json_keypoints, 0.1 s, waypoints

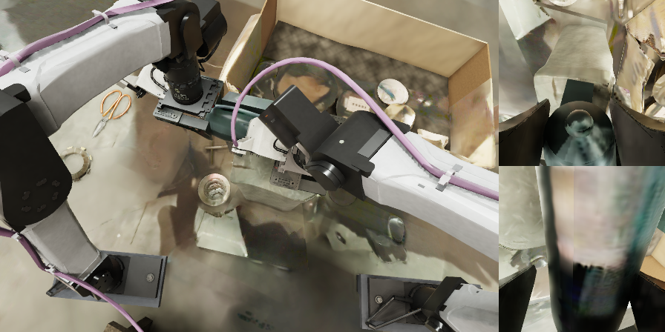R 261 -91 364, 37 7 -93, 92 -18 35, 87. L 318 129 354, -12 7 -99, 97 -20 -13, 60. Camera 84 7 885, 26 6 -96, 8 -100 -4
{"right": {"points": [216.7, -99.5, 475.5, 211.8, -81.8, 345.4, 310.2, -100.6, 383.1]}, "left": {"points": [332.0, 121.3, 473.2, 357.0, 121.0, 349.2, 279.1, 137.4, 359.4]}}

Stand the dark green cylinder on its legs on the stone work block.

{"right": {"points": [201.4, -101.2, 528.2, 196.8, -81.5, 398.4, 294.9, -101.1, 436.0]}, "left": {"points": [332.5, 121.5, 470.0, 336.7, 126.8, 348.6, 299.1, 134.4, 353.8]}}
